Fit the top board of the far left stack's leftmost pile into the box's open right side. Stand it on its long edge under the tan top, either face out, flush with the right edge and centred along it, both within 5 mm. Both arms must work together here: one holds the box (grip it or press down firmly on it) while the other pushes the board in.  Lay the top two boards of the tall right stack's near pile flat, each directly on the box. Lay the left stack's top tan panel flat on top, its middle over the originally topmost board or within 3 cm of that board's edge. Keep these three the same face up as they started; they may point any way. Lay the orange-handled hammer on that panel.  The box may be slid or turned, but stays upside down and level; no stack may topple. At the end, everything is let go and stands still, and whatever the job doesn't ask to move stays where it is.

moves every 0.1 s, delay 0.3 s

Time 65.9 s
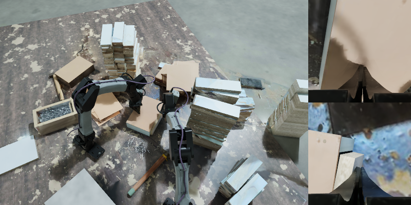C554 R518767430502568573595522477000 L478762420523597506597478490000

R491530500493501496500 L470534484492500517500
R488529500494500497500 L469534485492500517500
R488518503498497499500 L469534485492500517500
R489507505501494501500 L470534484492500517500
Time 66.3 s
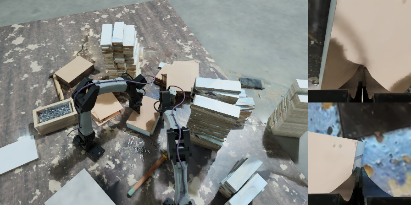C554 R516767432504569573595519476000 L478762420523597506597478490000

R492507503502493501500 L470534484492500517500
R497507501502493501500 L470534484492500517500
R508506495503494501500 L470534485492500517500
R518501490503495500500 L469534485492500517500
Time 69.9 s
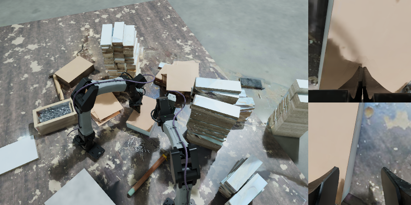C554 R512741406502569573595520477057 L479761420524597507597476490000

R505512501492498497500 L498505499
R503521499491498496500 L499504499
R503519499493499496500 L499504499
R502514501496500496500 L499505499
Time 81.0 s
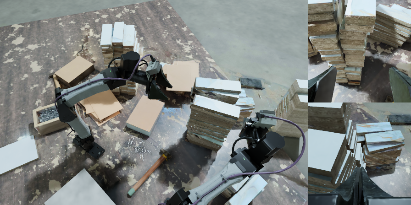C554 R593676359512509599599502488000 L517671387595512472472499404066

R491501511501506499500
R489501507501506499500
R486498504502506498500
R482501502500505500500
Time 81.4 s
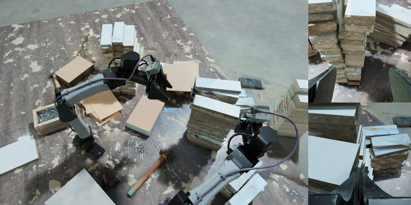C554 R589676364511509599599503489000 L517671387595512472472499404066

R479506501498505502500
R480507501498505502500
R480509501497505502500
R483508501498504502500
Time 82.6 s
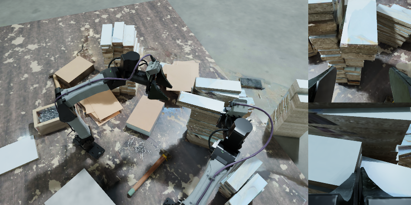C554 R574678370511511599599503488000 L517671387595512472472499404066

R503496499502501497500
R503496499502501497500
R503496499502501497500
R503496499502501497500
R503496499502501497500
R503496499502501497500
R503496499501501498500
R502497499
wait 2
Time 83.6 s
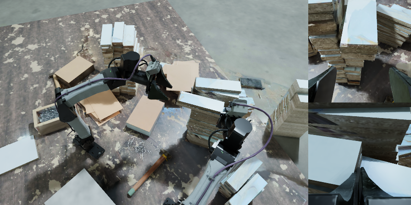C554 R574677370512510599599502488000 L517671387595512472472499404066

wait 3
R498495494500499499500 L503507497500503502500
R495490488500496499500 L506513493501505505500
R492488477499495500500 L511519494501506506514
R490487467498494501500 L513522495502506507514
R486498455496497504500 L513517500503502506514
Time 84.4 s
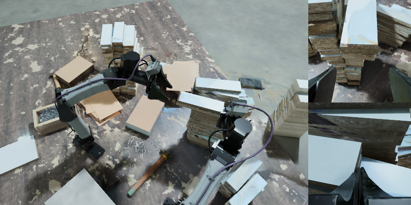C554 R574677369511510599599502489000 L518672386595513472472498404066

R483510448494499507500 L514510504504499505506
R480528450489508513500 L517496501504498500500
R478546456484515519500 L520486500503497497500
R473565466478519523500 L520487498502498497500
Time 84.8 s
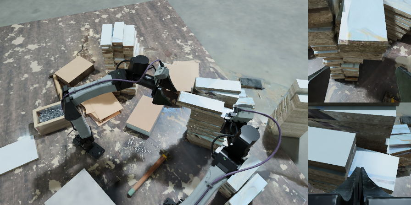C554 R574672357512509599599501488000 L524681386593520469469496405085

R472577470474523525500 L520487497501498497500
R470583471471522524500 L519489497501498497500
R473582468470523521500 L519489496501498497500
R475578466470523517500 L518488496501499496500
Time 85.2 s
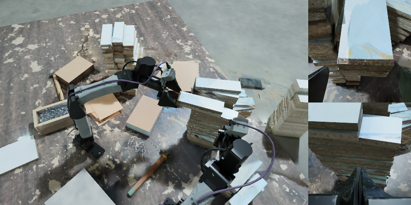C554 R564680346521522595597509477000 L530681385593520469469497405085

R476576465470522513500 L516487497501499496500
R476575467469519509514 L512486499501499496500
R478575469468518505505 L509485500501499496500
R482564471473515502511 L505485501501499496500
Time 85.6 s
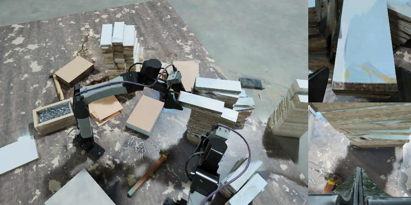C554 R550700341524548584592516465000 L536682382593521469469497405085

R486555474477513499505 L503485502501499496500
R493543477482511497527 L498487501501500497500
R495534479485509496520 L494488500501501498500
R497530480487509496531 L494489501
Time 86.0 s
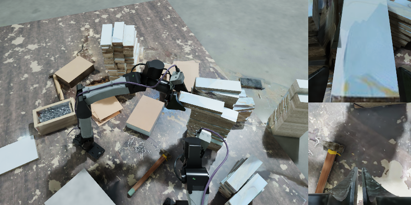C554 R539717335524568569591510459013 L537682382593521470469497405085

R497530480487508495520 L494489501
R498529481487507495526 L494489501
R500527481487506494515 L494489501
R503522483489505494514 L494489501
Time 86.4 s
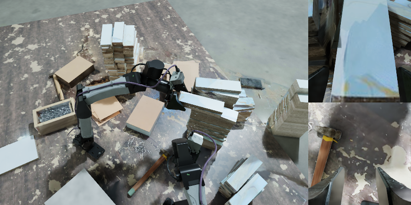C554 R534724333526573563590506457051 L537682382593521470469497405085

R505518484490504495505 L494489501
R508515485492504495500 L495489501
R509513486493504495500 L495489499
R506508489495503497500 L495489499
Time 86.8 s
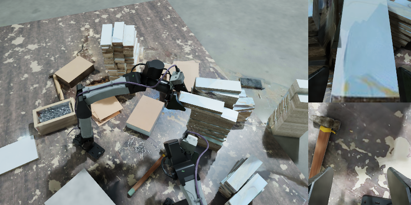C554 R531728332526577559590502457070 L537682382593521470469497405085

R504502493498502499500 L495489498
R504502493498502498500 L495489499
R504503494497502498500 L495489498
R504504494497502498500 L495489498
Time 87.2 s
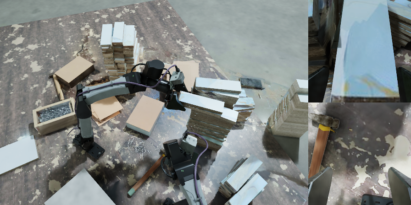C554 R531729331526577558590502456070 L537682382593521470469497405085

R504504494497502498500 L495489498
R504504494497502498500 L495489499
R504504494497502498500 L495489499
R504504494497502498500 L495491498
R504504494497502498500 L495493499
R504504494497502498500 L495493498
R504503494497502498500 L495493499
R503502495498502498500 L495493499
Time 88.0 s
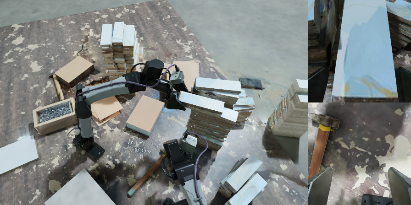C554 R531729331527577558590502456070 L537681382593520470469498405085

R502501497 L495493498
R502500498 L495493499
R502500499 L495493499
R502500499 L495493499
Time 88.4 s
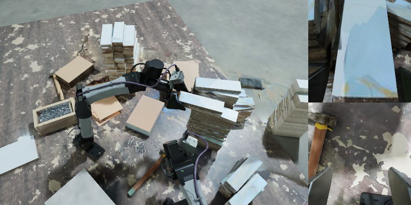C554 R531729330528578557589501455070 L537681382593520470469498405085

L495493498
L495494498
L495494499
L496495499
L496496499
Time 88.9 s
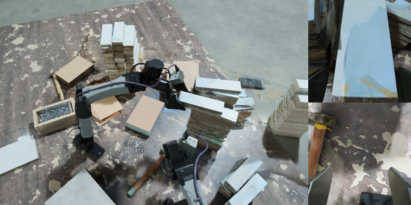C554 R531729330528578556589500455070 L537681382593520470469498405085

L497496499
L497496499
L497496499
L497496499
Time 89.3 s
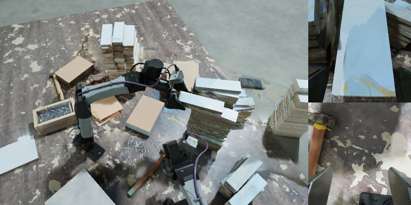C554 R532729330529577556589500454070 L537680382593519469469498405085

L497496499
L497497499
L497498499
L497498499
L497498499
L497498499
L497498499
L497498500
L498498500
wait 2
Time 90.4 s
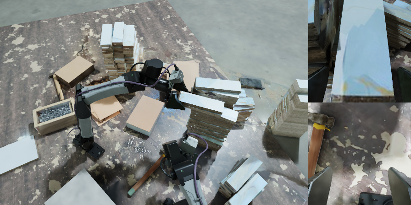C554 R532729330529577556589500454070 L537680382593519469469498405085

hold
L500500500
L500501500
L500501500500500500460
L500501500500500500460
L500501500500500500460
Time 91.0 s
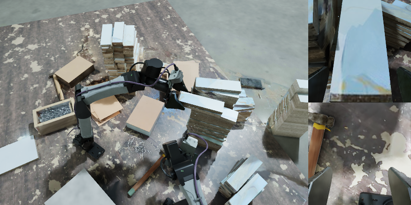C554 R532729330529577556589500454070 L536680381593519469469498405085

L501501500500500500460
L501501500500500500460
L500501500500500500460
L499483499501500495490
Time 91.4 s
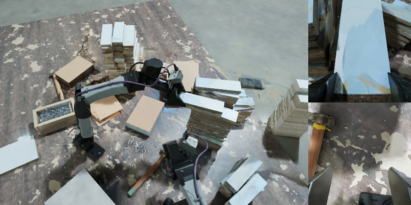C554 R532729330529577556589500454070 L536680381593519469469498405051

L497465498503501489490
L489455496503502489490
L482446494503503488490
L476450495503504489490
L472460496504504491490
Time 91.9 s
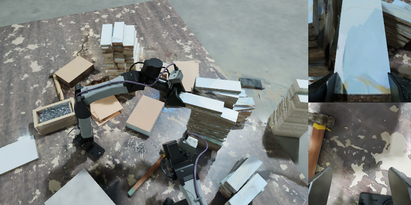C554 R532729330529577556589500454070 L536678381593520469468498405051

L459469501504504492490
L449475505504504493490
L443479512505504490490
L444482516507504488490
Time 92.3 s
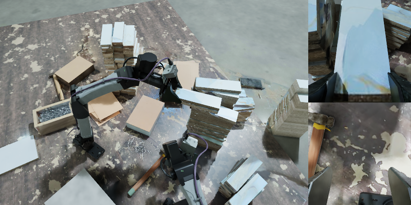C554 R532729330529577556589500454070 L528670381593517467466500406051

L454498521508504489490
L463511526508503491490
L473528533508502492490
L478537538508501493490
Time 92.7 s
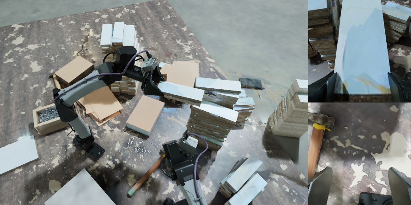C554 R532729330529577556589500454070 L508666388594514468467504406051

L480542541508501493490
L481541541509502493490
L482545542508502494490
L483550544506503495490
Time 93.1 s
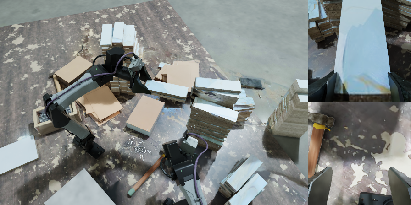C554 R532729330529577556589500454070 L497682401595516473472503404051

L482551543506503495490
L481553544506502495490
L481555542505502496490
L482554538505502495490
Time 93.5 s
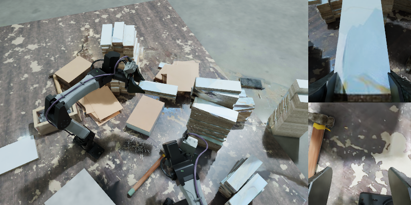C554 R532729330529577556589500454070 L488698416596517478477503403051

L487554531506503495490
L490555523506503495490
L496557513505504495490
L499558506505505495490
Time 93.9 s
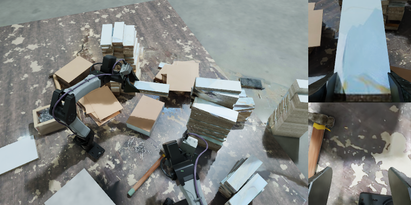C554 R532729330529577556589500454070 L480716431597517484483504401051

L502556500503505495490
L502553497502505495490
L501540494501505496490
L501528493499505496490
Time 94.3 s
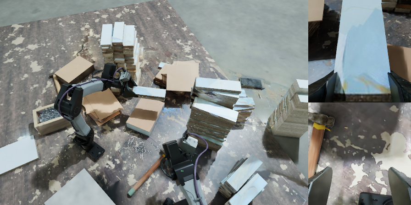C554 R532729330529577556589500454070 L478735434597518485484504401051

L501514493500505496490
L501508493500505496490
L500510493496502500490
L500514493493500503490
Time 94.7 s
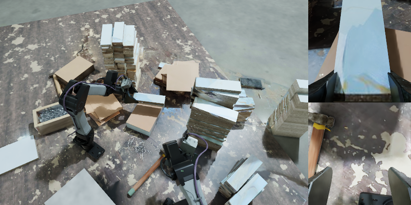C554 R532729330529577556589500454070 L478745434597518485484503401051

L499514493493500503490
L499514493493500503490
L499512493494501502490
L500511493494501501490
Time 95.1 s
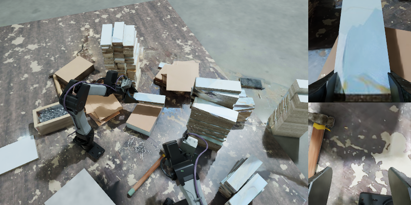C554 R532729330529577556589500454070 L478746435597519486485504401051

L500510493494501501490
L500510493495501501490
L500510493495501501490
L499510493495502500490
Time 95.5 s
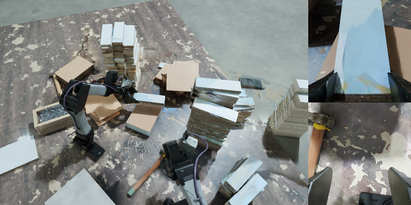C554 R532729330529577556589500454070 L478746435597520487486503401051

L499510493495502500490
L500509492495502500490
L500509491494502500490
L500509492494502500490
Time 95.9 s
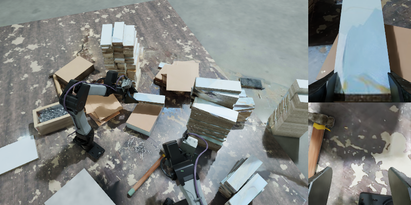C554 R532729330529577556589500454070 L478746435597520487486503401051

L500509492495502500490
L499510493497503499490
L497510495499504497490
L497516494498504497490
L497522493497505497490
L497527491496506497490
L497528489495506497490
L497525489496506496490
L498523489496506496490
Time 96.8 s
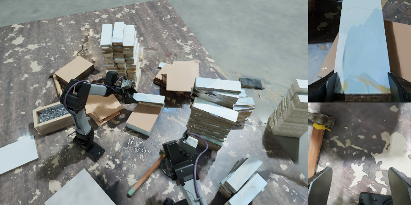C554 R532729330529577556589500454070 L477750436597521487486502401051

L499520489497505496490
L499519489497505496490
L499517488497505496490
L499516488497505496490
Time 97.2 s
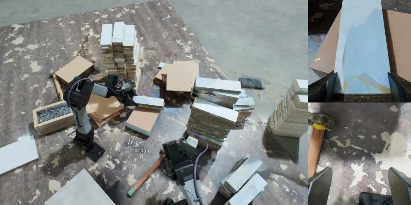C554 R532729330529577556589500454070 L476756436597521486486499401051

L499514487497505496490
L499513486496505497490
L499512486496504497527
L498512486495504498527
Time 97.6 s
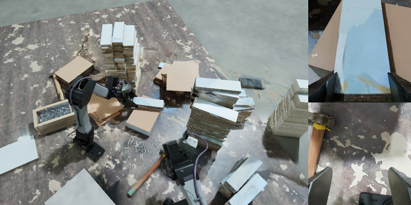C554 R532729330529577556589500454070 L476759436597520486485500401051

L498512486495504498524
L497515487494503500500
L497515487494502500500
L497516488494502500500
